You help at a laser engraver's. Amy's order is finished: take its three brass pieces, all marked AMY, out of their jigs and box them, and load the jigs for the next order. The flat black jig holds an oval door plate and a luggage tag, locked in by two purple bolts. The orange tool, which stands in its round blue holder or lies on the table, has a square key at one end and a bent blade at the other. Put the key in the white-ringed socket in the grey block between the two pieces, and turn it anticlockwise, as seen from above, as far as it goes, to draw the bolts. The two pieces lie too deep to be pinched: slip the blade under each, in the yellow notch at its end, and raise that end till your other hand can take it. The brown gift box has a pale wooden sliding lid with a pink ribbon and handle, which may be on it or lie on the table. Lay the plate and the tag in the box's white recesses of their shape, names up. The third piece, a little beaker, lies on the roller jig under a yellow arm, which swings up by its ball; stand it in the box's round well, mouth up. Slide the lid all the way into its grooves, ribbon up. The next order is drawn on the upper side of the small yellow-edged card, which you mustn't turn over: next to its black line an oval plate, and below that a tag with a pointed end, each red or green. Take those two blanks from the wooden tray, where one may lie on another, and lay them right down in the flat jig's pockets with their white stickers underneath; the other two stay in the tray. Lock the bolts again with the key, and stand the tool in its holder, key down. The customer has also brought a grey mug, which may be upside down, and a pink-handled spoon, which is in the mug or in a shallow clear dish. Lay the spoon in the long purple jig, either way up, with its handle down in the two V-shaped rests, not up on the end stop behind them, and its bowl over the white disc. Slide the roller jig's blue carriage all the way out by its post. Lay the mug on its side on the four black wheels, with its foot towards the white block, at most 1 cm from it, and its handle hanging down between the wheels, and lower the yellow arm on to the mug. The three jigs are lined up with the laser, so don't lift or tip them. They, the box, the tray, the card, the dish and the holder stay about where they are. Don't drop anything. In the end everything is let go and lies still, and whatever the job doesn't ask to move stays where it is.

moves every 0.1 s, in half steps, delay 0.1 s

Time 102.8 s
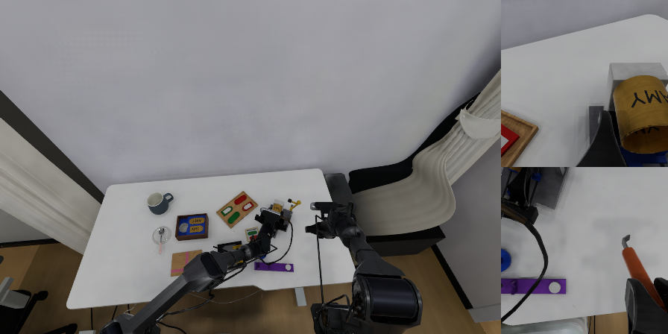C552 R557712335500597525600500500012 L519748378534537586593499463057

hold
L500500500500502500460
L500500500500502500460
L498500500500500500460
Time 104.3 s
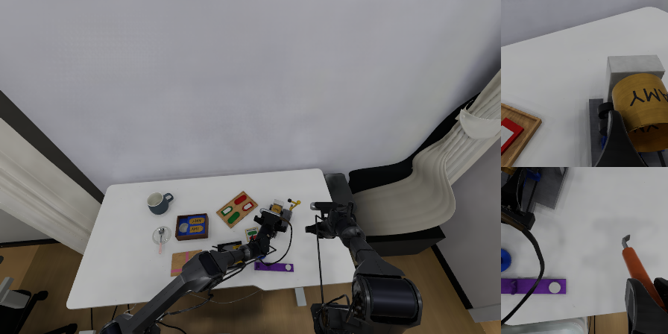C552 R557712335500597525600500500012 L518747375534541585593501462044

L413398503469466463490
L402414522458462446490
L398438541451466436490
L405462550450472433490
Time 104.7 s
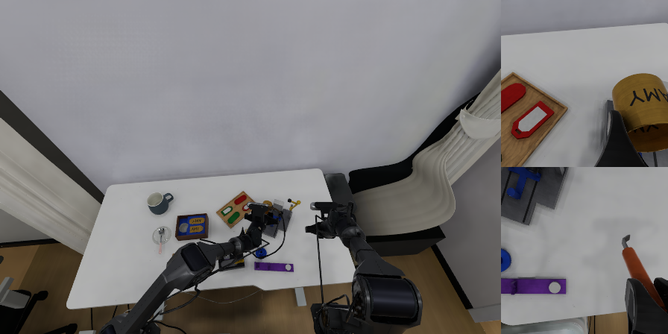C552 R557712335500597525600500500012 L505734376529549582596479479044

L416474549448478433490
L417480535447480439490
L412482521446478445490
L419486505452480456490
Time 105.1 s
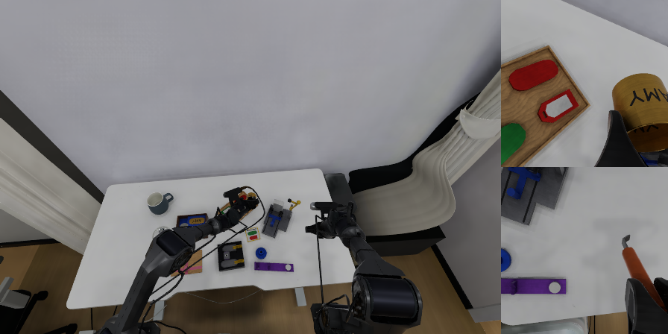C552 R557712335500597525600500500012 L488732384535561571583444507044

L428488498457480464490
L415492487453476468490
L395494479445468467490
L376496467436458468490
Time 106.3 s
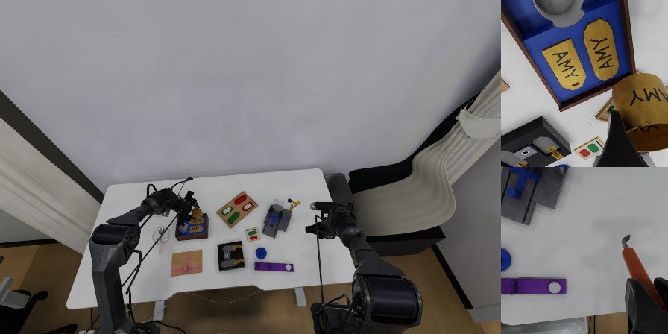C552 R557712335500597525600500500012 L427735367530594519515476596044

L400530467456458478490
L443542481471474481490
L479546488483486487490
L506528495493494491490
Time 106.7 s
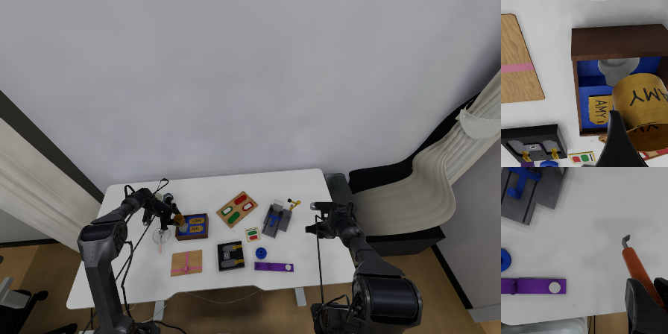C552 R557712335500597525600500500012 L409740362534594507492496600044

L514510499497498494490
L510496503
L508492505
L508494503
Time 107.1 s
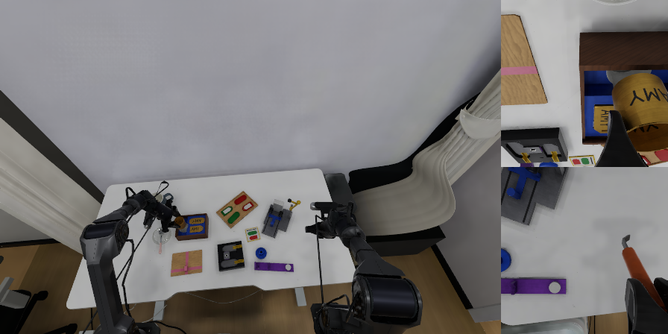C552 R557712335500597525600500500012 L409744361536593504490500599044

L508494501
L508494501
L506496499
L504496498
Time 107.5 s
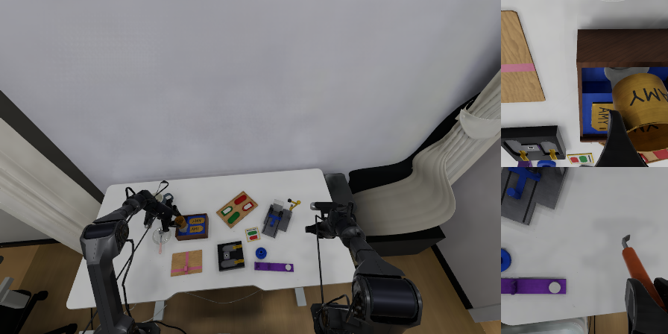C552 R557712335500597525600500500012 L410744361537593505489499599044

L504498498
hold
hold
hold
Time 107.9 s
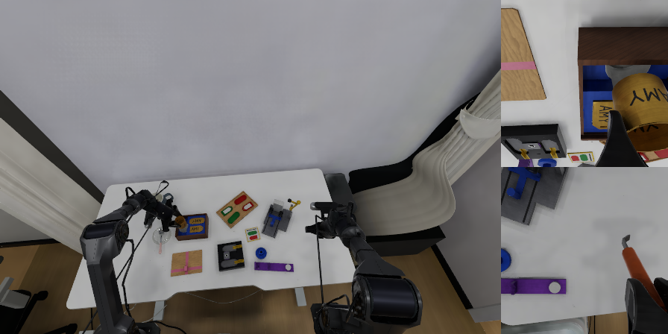C552 R557712335500597525600500500012 L410743361537593504489500599044

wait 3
L502506500500502498490
L504514500500502496490
L502518500
L500520498
L496520500
L496520502
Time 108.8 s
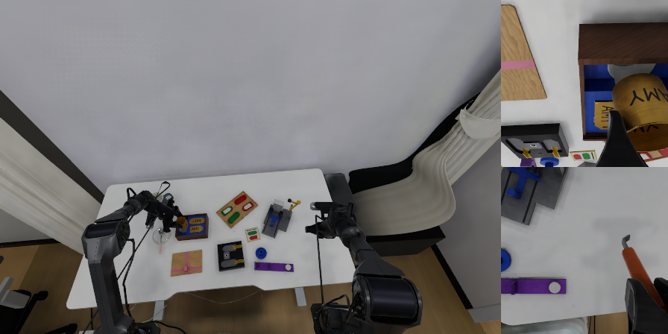C552 R557712335500597525600500500012 L411745361539592503491500600044

L490516503
L486512503
L482508504
L480508502
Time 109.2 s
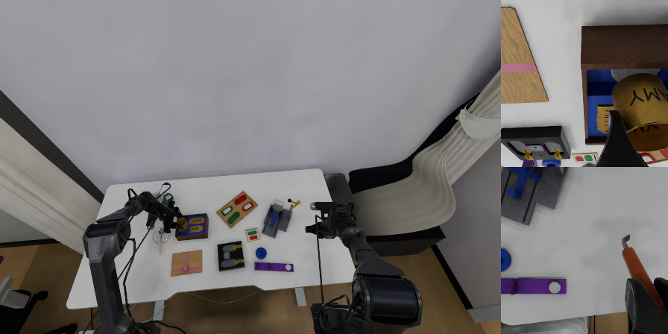C552 R557712335500597525600500500012 L412747360540592503491501600044

L484512503
L488516503
L494518503
L496520504
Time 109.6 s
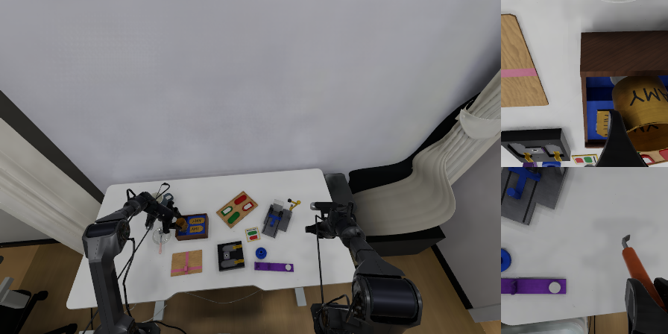C552 R557712335500597525600500500012 L410747360540592503491501600044

L498518504
L501516506
L504520504
L508522503
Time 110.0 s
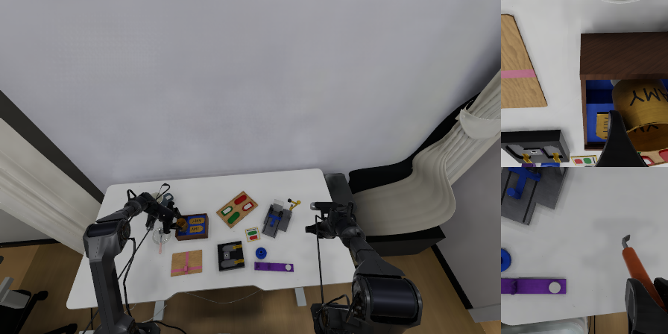C552 R557712335500597525600500500012 L411748361540592503491501600044

L506522503
L506522503
L506520503
L506520503
L506522503
L506520503
L506518503
L506518503
L506518503
L506518503
L506518503
L506518503
L506518503
L506518503
L506518503
L504510502
L504502500
L504494500
L504486500
L504488500
L504488500
L504488500
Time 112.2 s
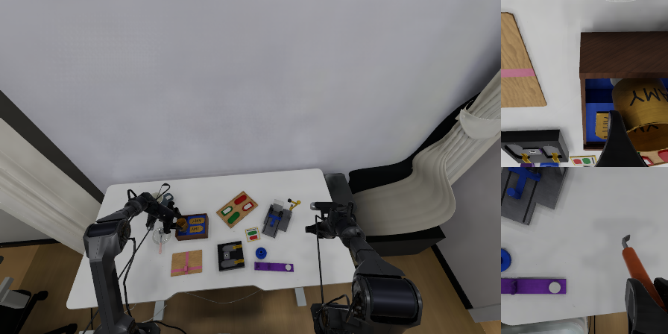C552 R557712335500597525600500500012 L411748361540592503490501600044

L504490500
L504490500
L504490500
L502490500
L494492497
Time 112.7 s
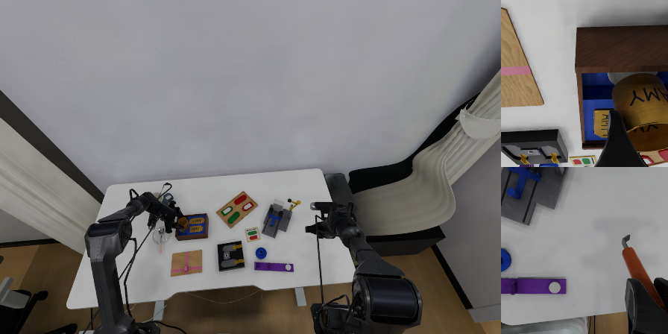C552 R557712335500597525600500500012 L412748361539592504491500600044

L490494497
L490496497
L492498495
L494498496
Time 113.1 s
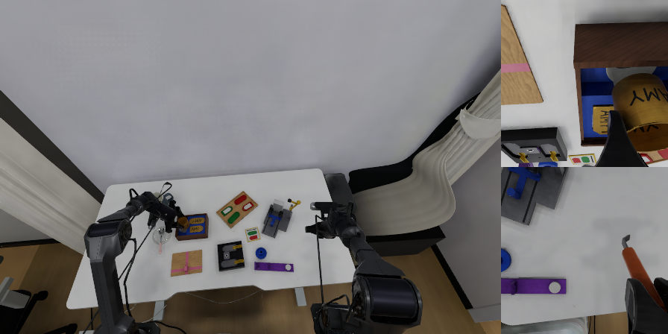C552 R557712335500597525600500500012 L412747362539592504491499600044

L496500496
hold
hold
hold
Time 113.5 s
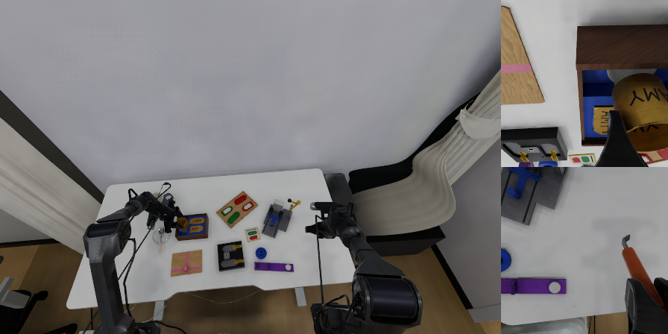C552 R557712335500597525600500500012 L412747361539592504490500600044

hold
L492492499
L486486499500498500490
L488492499
L492500501
L498510500
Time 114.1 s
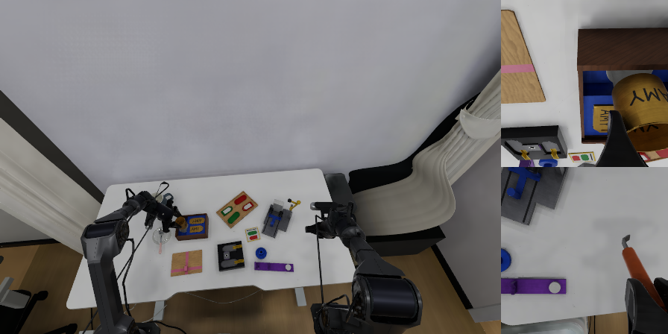C552 R557712335500597525600500500012 L410745361539592504490500599044

L500516500
L496514500
L492514499
L488514499
L486514499
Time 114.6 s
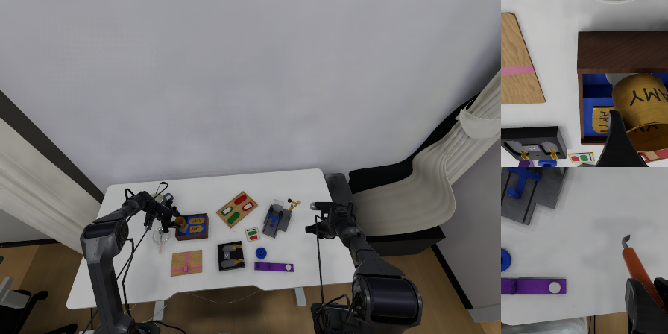C552 R557712335500597525600500500012 L410745361539592504489500599044

L490518499
L492522499
L494526499
L494528501
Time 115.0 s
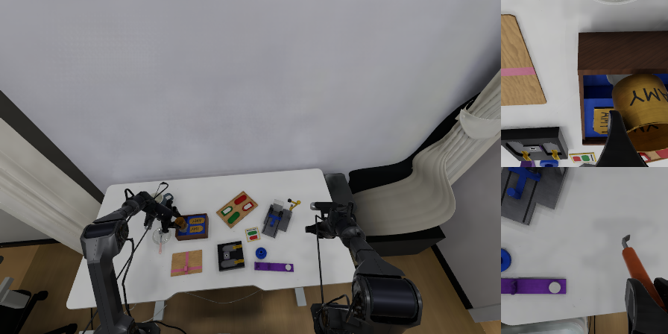C552 R557712335500597525600500500012 L410746361539592504490500600044

L498528502
L502526504
L505524506
L509524507
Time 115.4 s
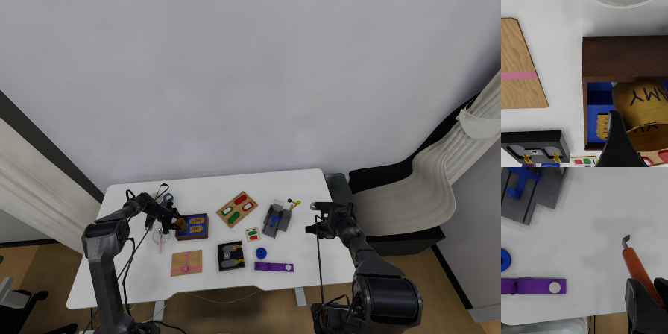C552 R557712335500597525600500500012 L410748360540592503490501600044

L507520507
L506516504
L506514504
L506512504
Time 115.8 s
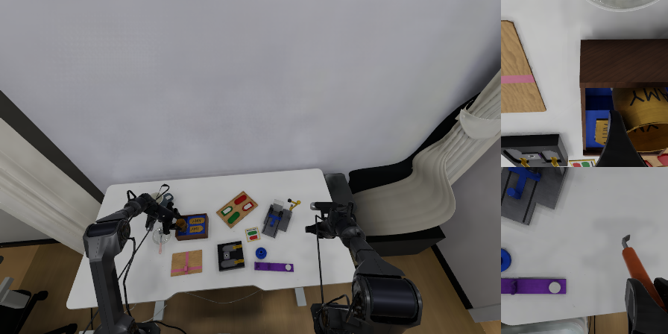C552 R557712335500597525600500500012 L410749360539592504490500599044

L506512504
L506512504
L506510504
L504506502
hold
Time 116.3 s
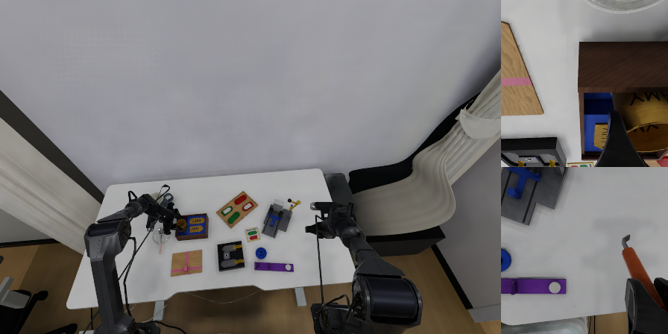C552 R557712335500597525600500500012 L410751361539592504489500599044

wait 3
L502500500
L504502502
L504506500
L504506500500502500490
L506506501
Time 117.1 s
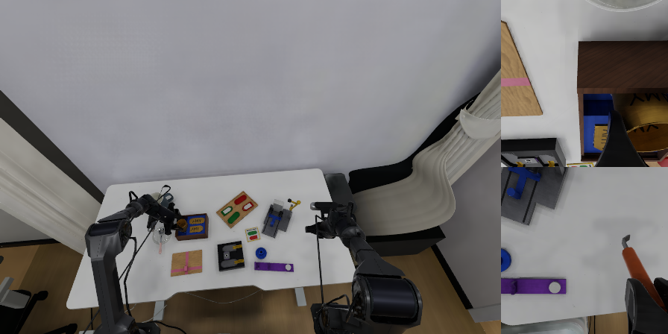C552 R557712335500597525600500500012 L410752361539592504489500599044

L506506501
L504512500
L500520502
L500516502
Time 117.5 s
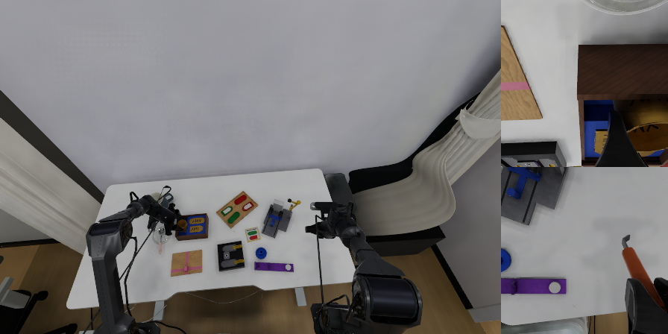C552 R557712335500597525600500500012 L410753361539592504490500599044

L500508502
hold
hold
hold
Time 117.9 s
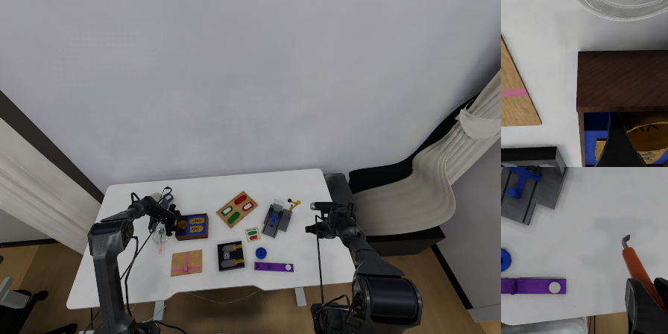C552 R557712335500597525600500500012 L410755361539592504490500599044

L502506500
L504514500502500502490
L504520500
L504524500502500504490
L504518498
L502512498
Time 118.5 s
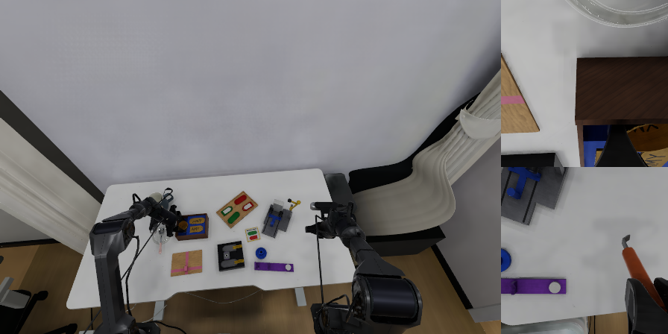C552 R557712335500597525600500500012 L410757361538592504490499599044

L504512496500500502514
L504510496500502502510
L504510496500502502507
L500510496
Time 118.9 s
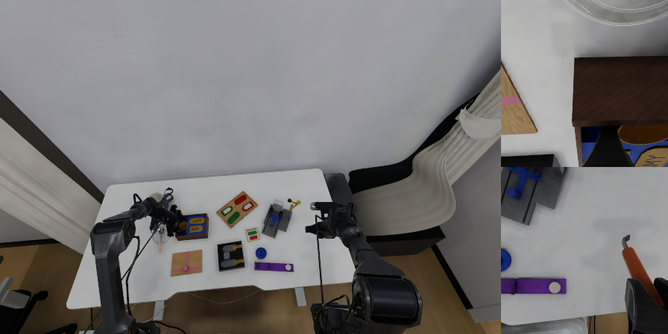C552 R557712335500597525600500500012 L411757362538592505490499599053

L498506496
L498504496
hold
L498502498
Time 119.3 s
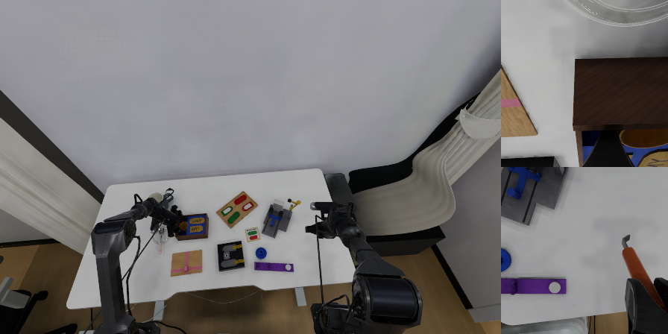C552 R557712335500597525600500500012 L411758361537593505490499600053

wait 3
L494482497
L488464495498498500500
L484438495
L484414497
L491420485502522500500
L500434472504544502500
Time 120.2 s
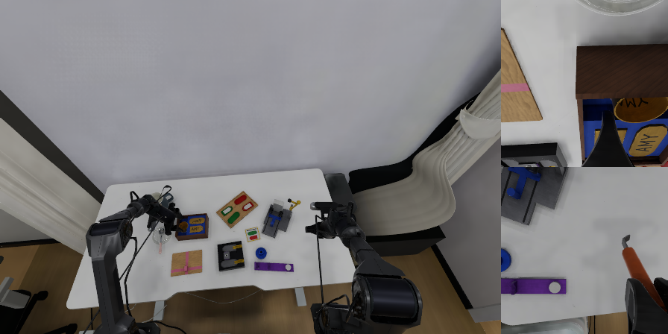C552 R557712335500597525600500500012 L410750361537593504492499600053

L508464458504568502500
L512484451504582502500
L516494449506590503494
L516498451508592503494
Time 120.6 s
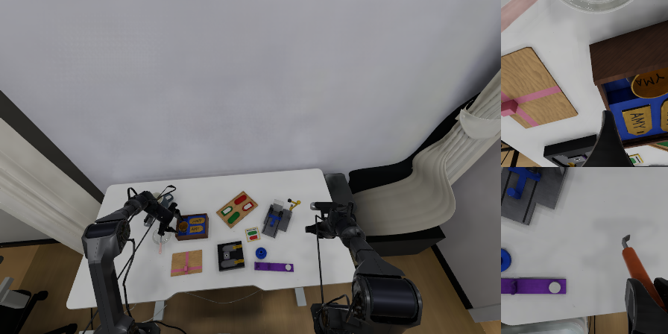C552 R557712335500597525600500500012 L410746356536593496520497598053

L516500451506592501495
L514502449506590503500
L512502449506590503500
L512502449506592503500
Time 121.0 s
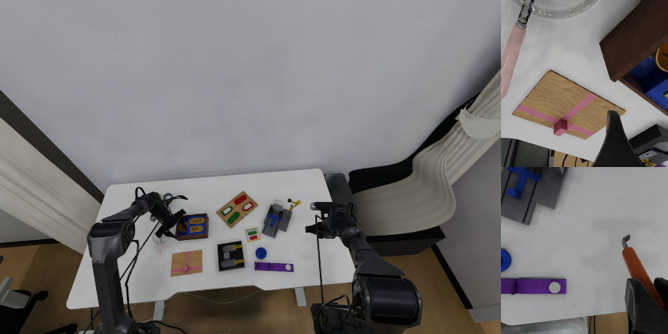C552 R557712335500597525600500500012 L412747349530594483566493575046

L512498453506592503495
L512498457508592503495
L512498457508590503495
L511500461510590501500
